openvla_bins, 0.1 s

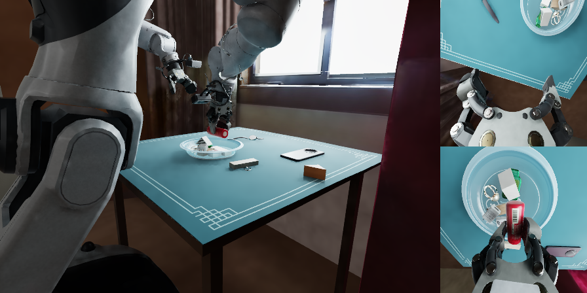R -10 -56 900, -13 91 40, 78 -15 60, 32. L -157 -233 1112, 40 92 -3, -53 21 -82, 120. Camera 259, 0 -97 -25

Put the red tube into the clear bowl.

131 131 138 128 128 128 0 128 128 128 128 128 128 255
